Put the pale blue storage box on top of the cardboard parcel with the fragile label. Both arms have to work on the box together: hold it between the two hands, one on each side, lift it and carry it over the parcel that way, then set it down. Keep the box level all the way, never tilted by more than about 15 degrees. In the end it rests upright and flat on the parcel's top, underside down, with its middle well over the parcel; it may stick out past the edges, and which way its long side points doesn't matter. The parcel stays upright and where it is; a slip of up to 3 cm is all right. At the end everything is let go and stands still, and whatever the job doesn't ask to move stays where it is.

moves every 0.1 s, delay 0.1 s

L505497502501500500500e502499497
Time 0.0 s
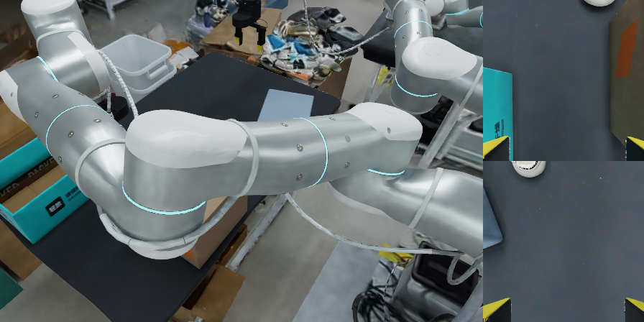C547 R506674554501600499420501560085e628604529 L407677413502600500581498441086e475581309

L519487509504498499500e506498490
L540473516507497498500e513496480
L559459521510497498500e520494471
L576451522511496498500e527494464
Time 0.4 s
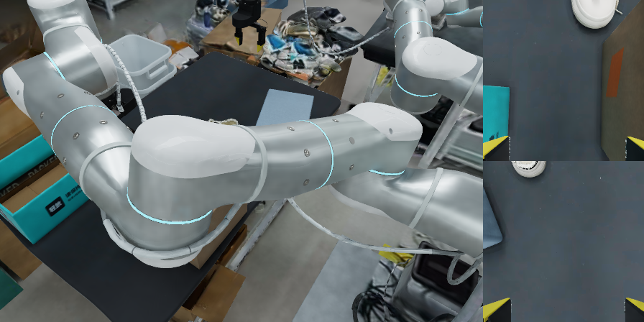C547 R506674554501600499420501560085e628604529 L414672415504600504583499445086e477581306

L590446517511496497500e533494459
L600447511511497497500e538494458
L603453504509497498500e542495458
L603463496506497498500e543496461
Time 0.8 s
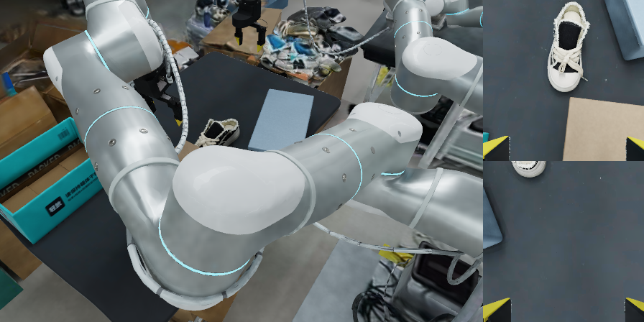C547 R506674554501600499420501560085e628604529 L451651424509597521589502454086e490578290

L597474491504497499500e541497466
L583485488502497499500e537498472
L564493488e529499479
L539498491500500500500e519500487
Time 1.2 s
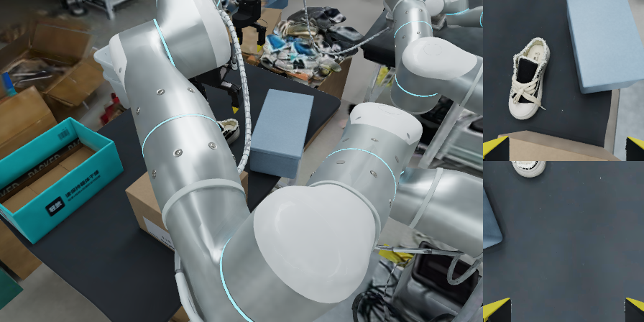C547 R506674554501600499420501560085e628604529 L486641422511596527591501459086e504577279

L517499496e509500494
L505499498
L501499500
hold
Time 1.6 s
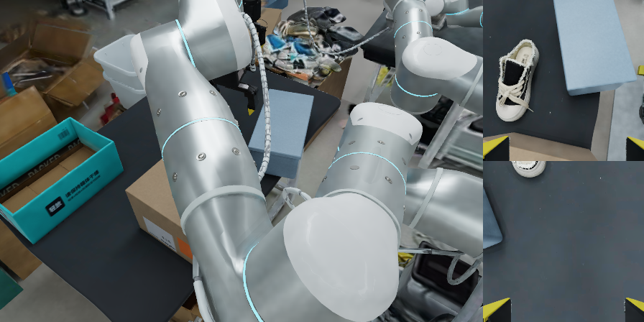C547 R506674554501600499420501560085e628604529 L493641420510596526591501459086e508577276

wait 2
R505501499498499500500e505503500
R520506496494496501500e519511498
R538512492489492503500e538523494
R555518487485489505500e554533489
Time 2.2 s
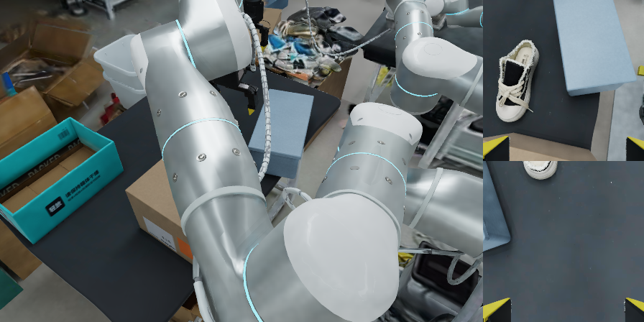C547 R510675552500600493416504555085e633608528 L493641420510596527591501459086e508577276

R564524479482488507500e562541482
R567528471481487509500e564546476
R563529466482488510500e560547470
R554527463483489510500e552543469
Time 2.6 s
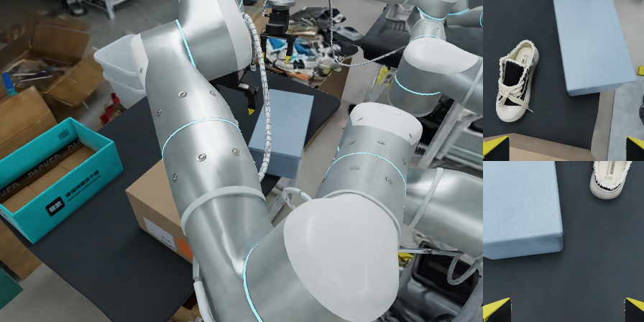C547 R533685542494594467406506534085e653623522 L493641420511596527591501459086e508577276

R542522466486491509500e539534472
R526514479492496506500e525521480
R512506491497499502500e512509490
R503501497
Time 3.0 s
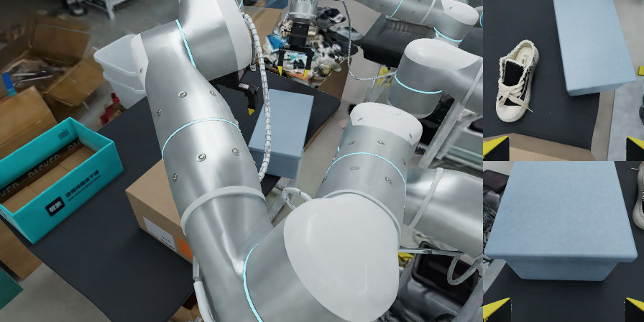C547 R548692531488587452403500524085e667635513 L493641420511596527591501459086e508577276

hold
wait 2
L498506499500499500500e500502499
L494522497501496500500e500511494
L491544492501494499500e500523488
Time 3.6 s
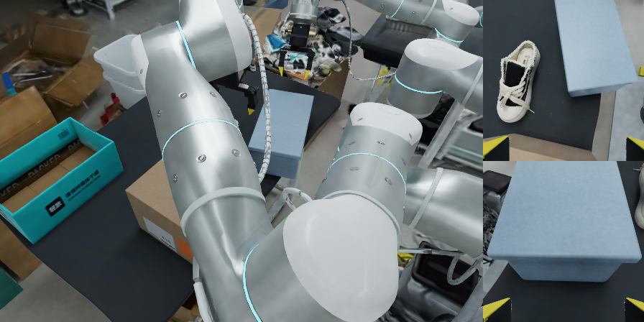C547 R548692531488587451403500523085e668635512 L492642421509596528592502461086e508578275

L497565489501493498500e501533484
L508577489502493497500e503541481
L526582491503495495500e505547480
L543579495505496493500e508549481
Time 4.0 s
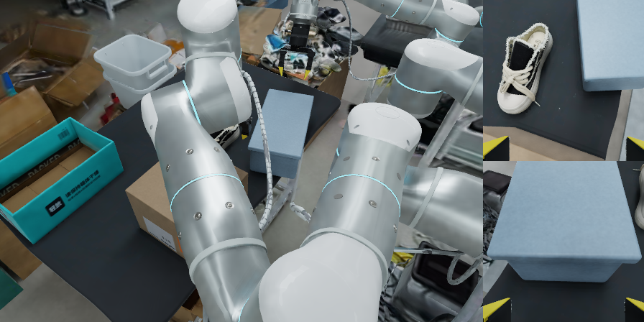C547 R548692531489587451403500523085e668635512 L489665419505594533595505470086e508591269

L558569500506498493500e511548483
L567554503507500493500e512544486
L567537506507501493500e511537489
L557523506506501494500e510529493
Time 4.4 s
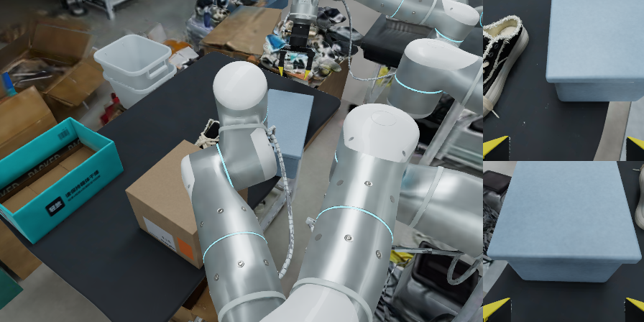C547 R548692531489587451403500523085e668635512 L507688421509590544597503474086e511609263

L539512504504501495500e506518496
L519506501501501497500e503507498
L506503499
L501502499
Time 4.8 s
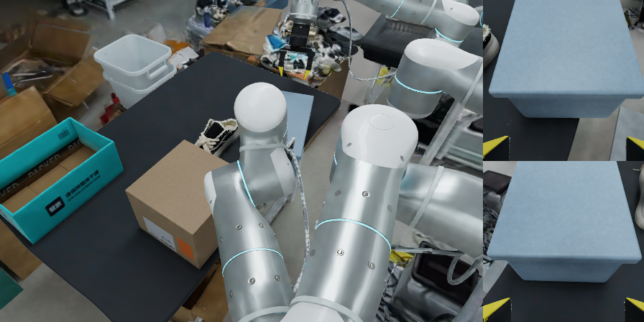C547 R548692531489587451403500523085e668635512 L519692423514587548596499473086e513617262

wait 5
R500505497 L501506502
R500511494 L502510505
R500514493 L503512507
R500515493 L503513507
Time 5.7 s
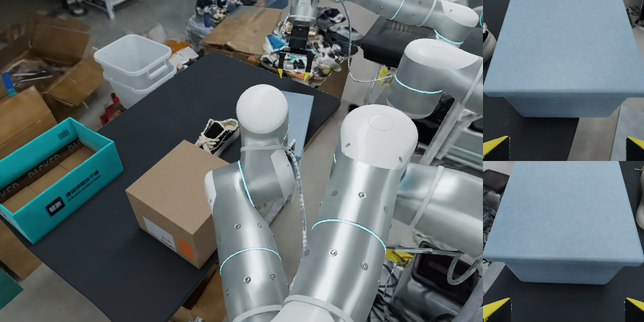C547 R547694530488587451403500523085e668636512 L520694423513587547596500473086e511618263

R500515493 L503513507
R500515492500501500500 L503513507
R501511494 L502510505500499500500e489500507
R501509493 L502509507e485499509
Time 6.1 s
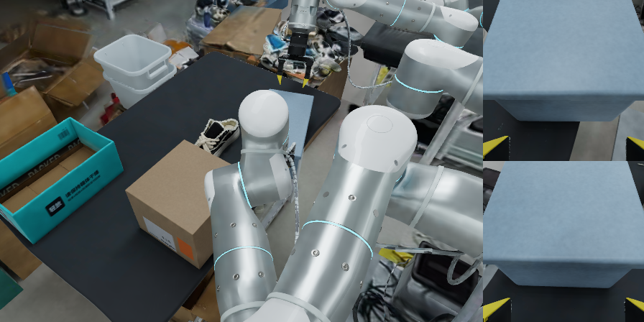C547 R547700526488587451403500523085e669640510 L521700426513587548596500474086e505623266

R499509491 L504510508
R499510488 L504509511
R499510488500501500500 L504508512
R499510489 L503508511
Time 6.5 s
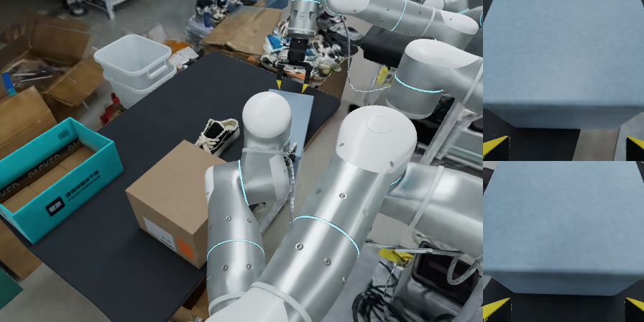C547 R546703523488587451403500524085e670643509 L522703430513587548597500475086e499625270

R499509490 L503508510
R500508491 L502507509
R500504494 L502504507e487498510
R500502495 L501502506e489495509
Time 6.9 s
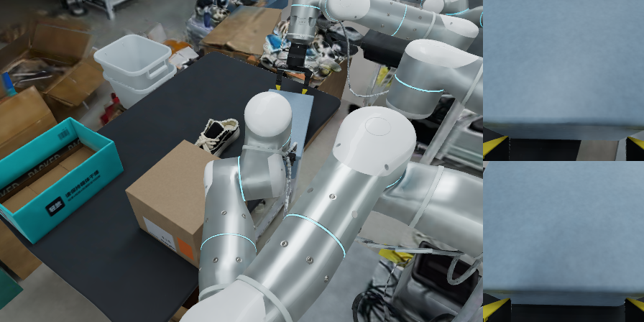C547 R545706519488587452403500524085e671645508 L523705434513587548597500474086e493628274

R499501496 L501502504
R500501497 L500501504
R500500498 L500500503
R500500498 L499499502
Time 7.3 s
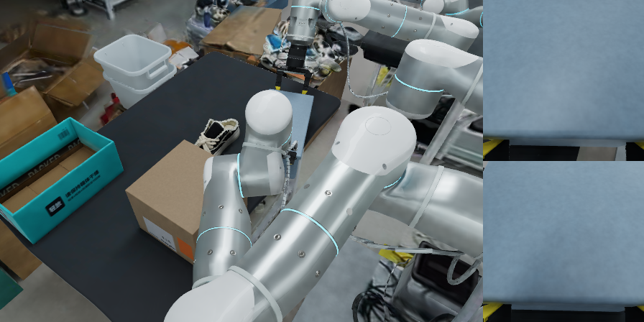C547 R545706518488587452403500524085e671646507 L524706435513587547597500474086e490627277

R500498498 L498497502
R500496499 L498495502e497491502
R500493499 L499492502e497488502
R501491499 L499490502
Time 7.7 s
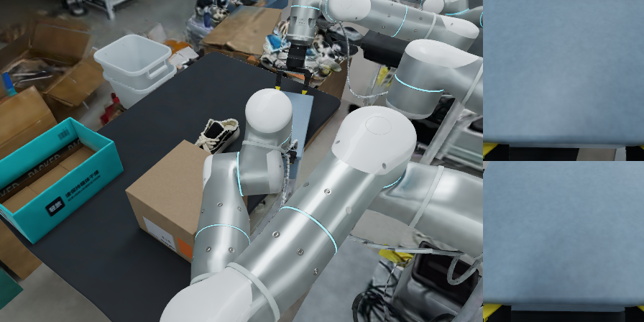C547 R545705517487587452403500525085e671645507 L524705435513587547597499474086e489626278

R500488499 L499486503
R500485499 L499482503
R499483500 L499480504
R499488500 L499485504
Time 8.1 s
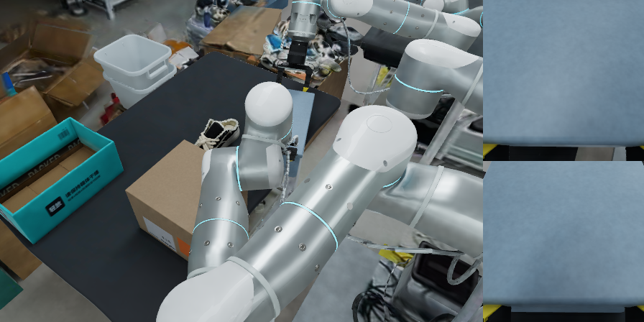C547 R545701517487587451403500525085e671643508 L524702435513588546596499474086e488623278

R499494499 L498491504e499492501
R499498498 L499495502e500493500
R499499498 L499497502
L500497503
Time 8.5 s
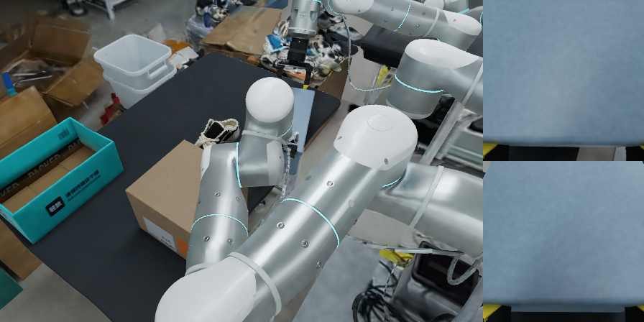C547 R545699517487587452403500525085e671642508 L524699435513588547597500474086e488620279

L500497503
L499496502
L499496502
L499497502
L499497502
L499497502
L499497502
L499497502
L499497502
R500493498 L499491502
R499487498 L499485502
R498483498 L498481502
R498483498 L497481502
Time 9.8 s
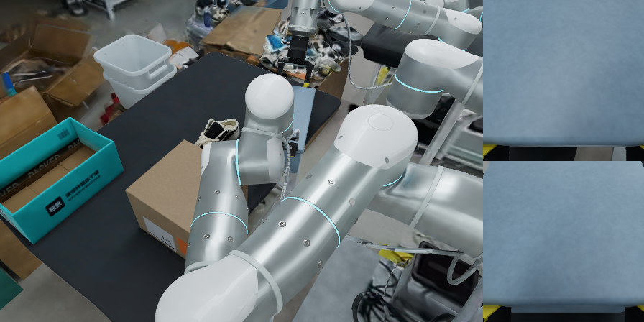C547 R545696517487587452403500525085e671641509 L524697435514588546597499474086e488618278

R498484497 L497481501
R498484497 L496481501
R498484497 L496481502
R498484498 L497481502
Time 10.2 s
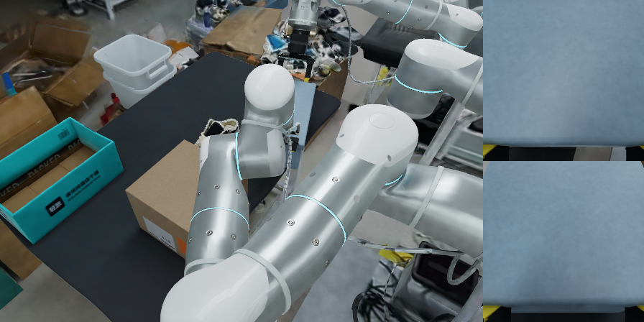C547 R545690517487587452403500525085e671638510 L524691435514588546596499474086e490615277

R498484496 L496481501e507486496
R497484495 L495482499e509486494
R496484494 L494482499
R495484494 L494482499
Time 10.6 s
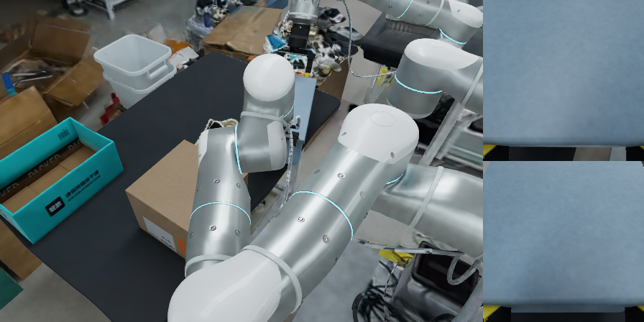C547 R544684516487587452403500526085e670635511 L523685434514588546596499474086e492610276

R495484494 L494482498
R495484494 L494482498
R496485494 L494482498
R496486494 L494483499
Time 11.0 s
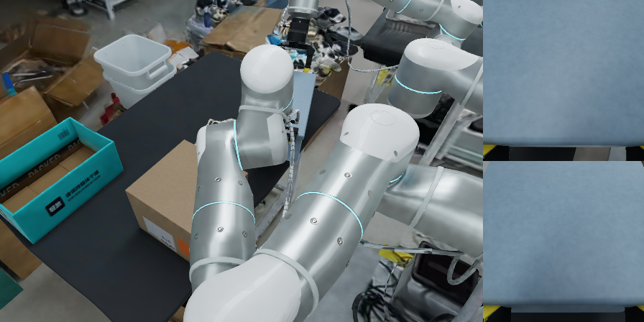C547 R543679514487587452403500526085e669632512 L522679433514587546596499474086e496608273

R495486492 L493484498
R494487491500500500500 L491485496
R493487490 L490485495
R493487489 L490485494501500500500
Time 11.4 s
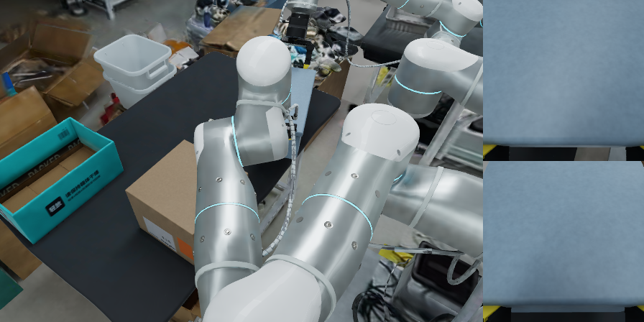C547 R541674512487587452404500526085e668629513 L520675431514587547596499473086e500606270

R492487489 L490485494
R492487489500500501500 L490485495
R492487489 L490485495
R493487489 L491486495
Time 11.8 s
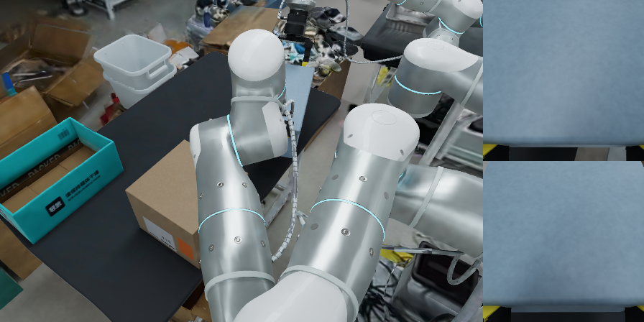C547 R539670509487587452404500527085e667627514 L517670428515587546596499472086e505606267

R493487489 L490486495501500501500e512506492
R493487488500500500500 L490486494e512507492
R492488489 L489484495
R492487489 L489485495502500500500
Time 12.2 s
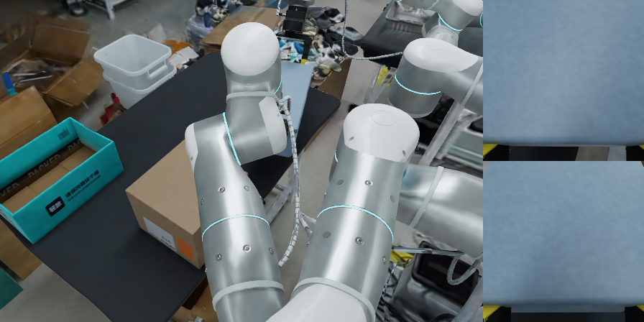C547 R537665506487587452404501528085e666624515 L514666425514588546596499472086e510607264

R492487489500500501500 L490485495
R492487489 L490485495
R492487488 L490486494501500500500
R493488488499500501500 L490486494
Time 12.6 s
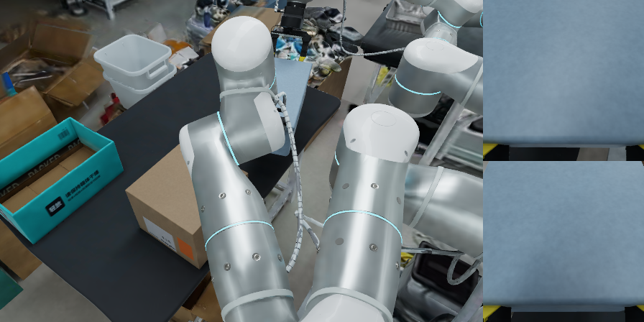C547 R535661503486587452404501529085e664622516 L511661422515587547596499471086e514607262

R492489488 L489487494
R492490488500501501500 L488488494501500500500e504508497
R492490487 L487489493501501500500e503510497
R492490487 L488487494
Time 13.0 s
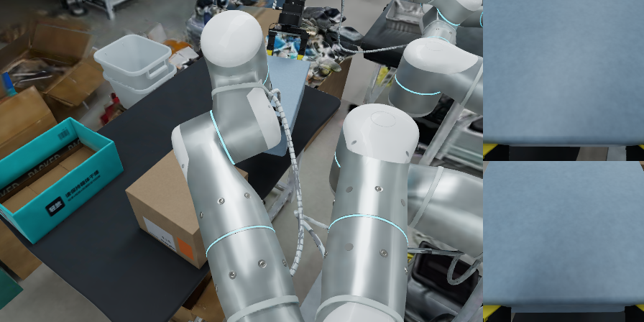C547 R533658500485587452405500530085e663621517 L508658419516587546595499469086e517608260

R492490487500500500500 L488488493
R492490486 L488488493501500500500
R492490486500501501500 L488488493501501500500
R492491487 L489489494e501508498
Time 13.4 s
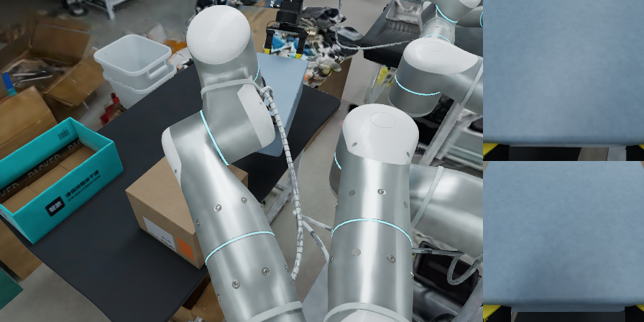C547 R530654496485587453405501532085e661618518 L504655416516587546595499468086e520610259

R492493486 L489491493e501512498
R492495486500501500500 L488492493501501500500
R492496484 L486493492
R491496485500501501500 L487494492501501500500
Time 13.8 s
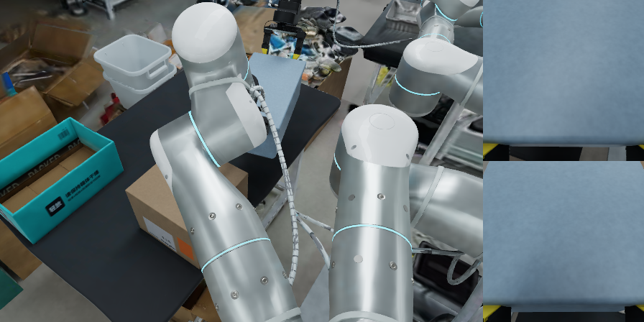C547 R528653493484587453406501533085e660617518 L501653413517587546594499466086e520612258

R491496485 L488494492
R492496485 L488494492501501499500e501511499
R492496485500501501500 L488494491e500513499
R492496485 L487493493502501500500
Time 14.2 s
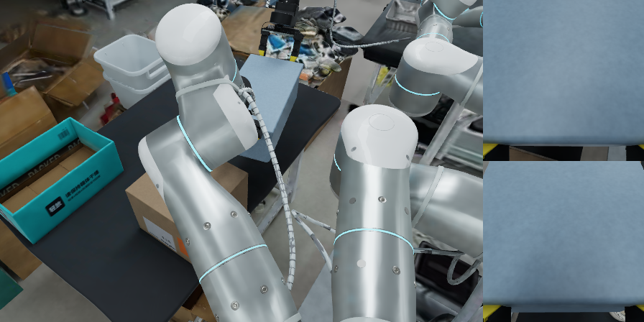C547 R525652488483587453407500536085e659617519 L496652408518587545593499464086e522614258

R492497485 L487494493
R491498484500500500500 L488496492501501500500
R492499484 L488496491
R492499484500501500500 L488496491501501499500
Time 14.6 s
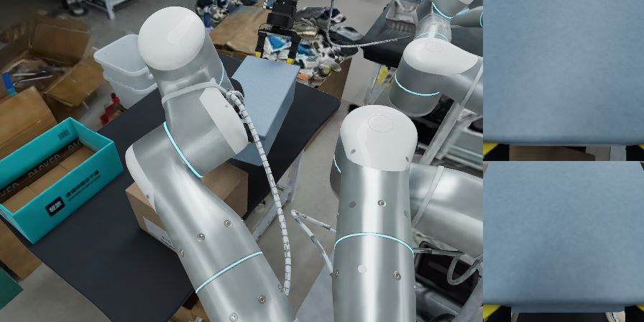C547 R522651483482587454407500537085e657616520 L491652405518587545593500462086e523617257

R491499484 L488496491e498512500
R491499484 L488496492501501499500e497513501
R491499485500501501500 L488496493
R492499485 L488496493501501501500
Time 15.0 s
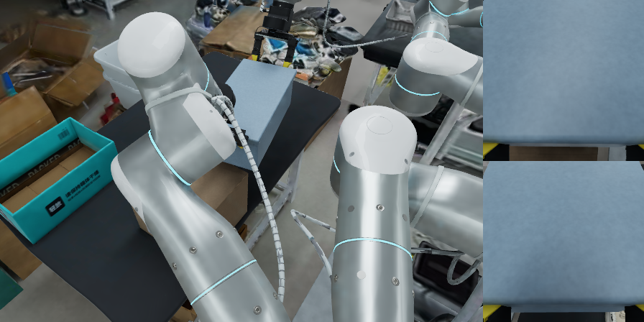C547 R519651479481587454408501539085e655615521 L486651400520587545592499461086e523620257

R492499484 L489497492
R491499484 L489497491501501500500
R491499483500500501500 L489497491e498509501
R491499484 L489497491501501499500e496510501
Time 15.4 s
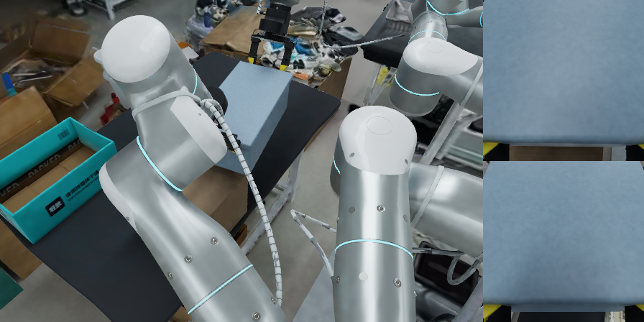C547 R516651475480587454409500541085e653615522 L482651397520587544591500459086e524620257

R491500484500500500500 L489496492
R491500484 L488496492
R491500484500500500500 L489497491501501500500
R492500484 L490497492
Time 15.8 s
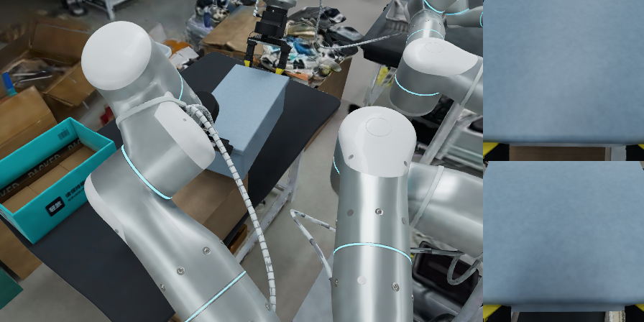C547 R512651470479587455409500542085e649613523 L478651392521587544591500458086e524623257

R491500484 L490497491e497508501
R490499484 L490497491e496510501
R490499484500500501500 L489496491
R490499484 L489496491
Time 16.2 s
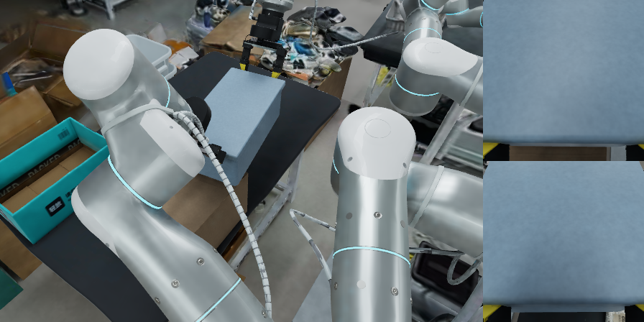C547 R509651465479587455410500543085e646612525 L474652388522587544590499457086e524626257

R490500484 L490497491500501500500
R490500484 L490497490
R490499484 L489497490e497507501
R490499485 L490497491e496509502
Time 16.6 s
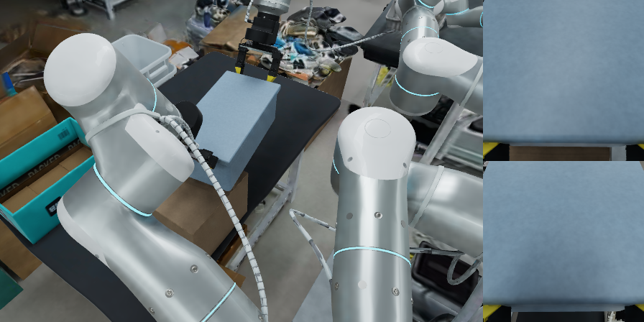C547 R506651461479587455410500543085e642611526 L470651384522587543590499457086e524626257

R490499485 L490496493
R490499485 L490496492
R490499484 L490497491
R489500483 L490497490
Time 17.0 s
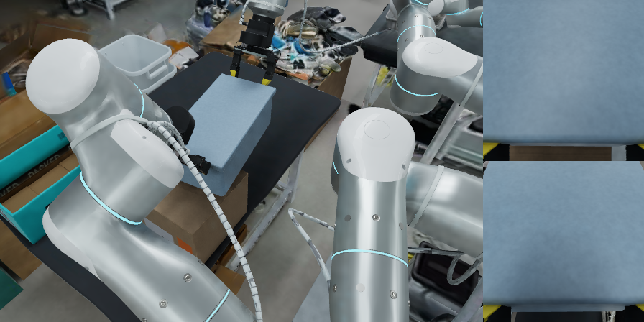C547 R502651457478587456410500544085e638609527 L466651380522587543590499456086e524627257

R489499483 L490497490
R489499483 L490497490e498508501
R489499483 L490497490e497509502
R490499485 L489495492
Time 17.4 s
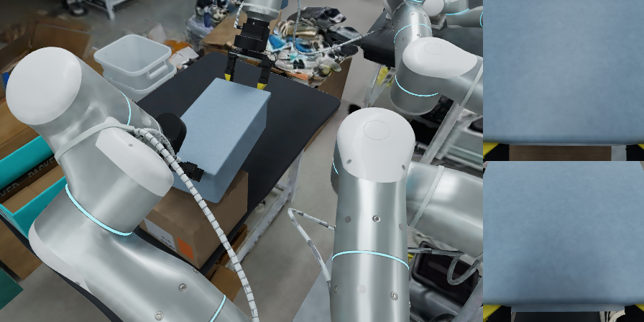C547 R498651452479587456410500543086e631607528 L462652375522587543590499457086e524628257

R490498485 L490495492
R489498485 L490496491
R489498484 L490497490
R489498483 L490497490e497506501
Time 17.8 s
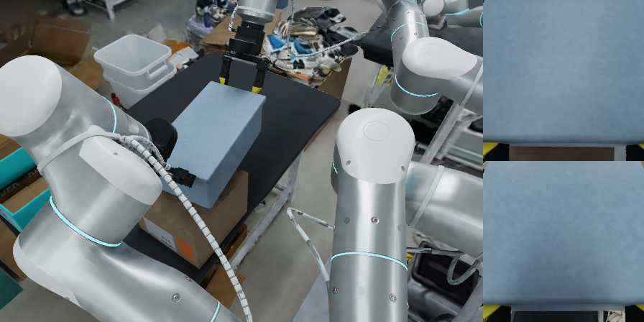C547 R495651448479587456410500543086e627606529 L459651371522587544590499456086e524629257

R489498483 L490497490e496507502
R488498485 L489496491
R488498485 L489495491
R489498485 L490496491
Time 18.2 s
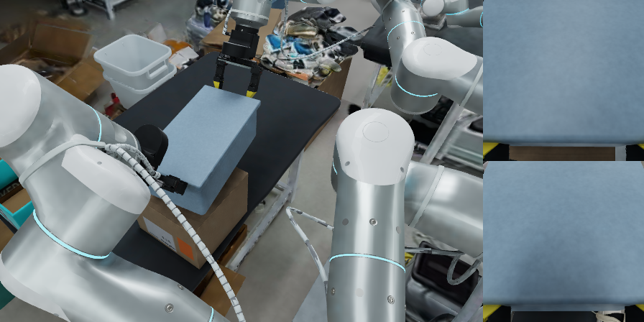C547 R490651443479587456410500543086e620604529 L454652366522587544590499456086e523631257

R490499485 L490498491
R489499485 L490498491
R489500484 L490498491e496505502
R489500484 L490499491e495506502
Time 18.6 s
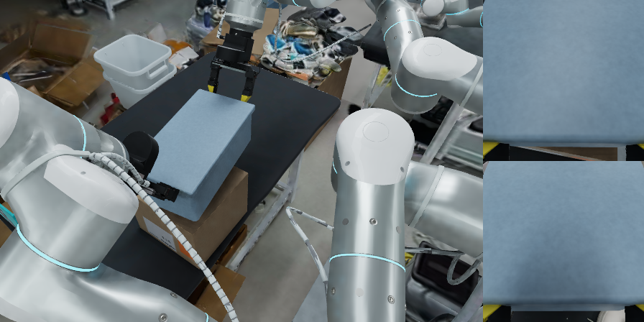C547 R487652438479587456410500543086e615603530 L451652361522587544590499457086e523631257

R489500485 L490498492
R490499486 L491498492
R491499487 L492498493
R492499488 L493498494
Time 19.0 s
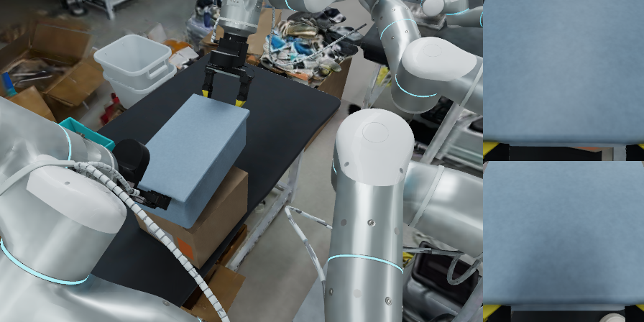C547 R483652434479587456410500543086e609602529 L447653357522587544590499457086e522632258

R492499489 L494498495
R494498491 L496498497
R495500492 L497500499e496507502
R496502493 L498502499e496509502
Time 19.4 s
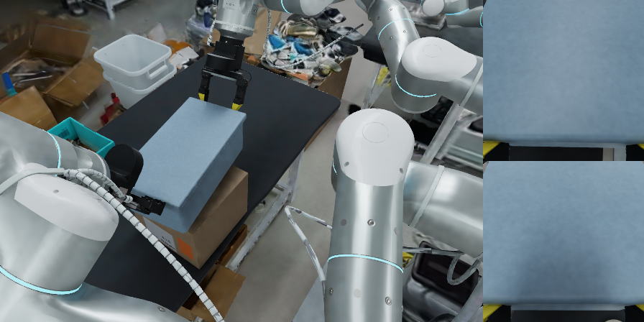C547 R481653431479587456410500543086e606602529 L445653355522587544590499457086e522632258

R496504494 L498502501
R497504494 L498501500
R499503495 L499501501
R500503496 L500502501
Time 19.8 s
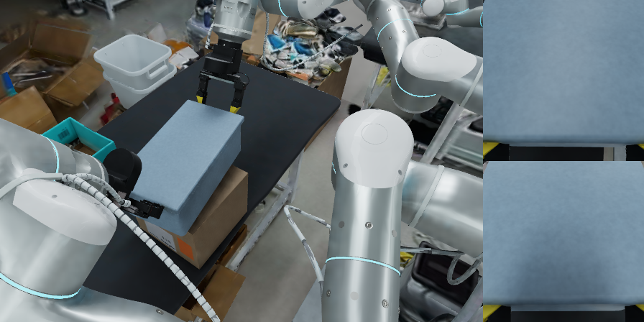C547 R480655431479587456410500543086e604602529 L444655354522587544590499457086e521634258

R500503496 L501503502
R500502497 L501503502
R500501497 L501503502e498509502
R499500498 L502502502e498509502
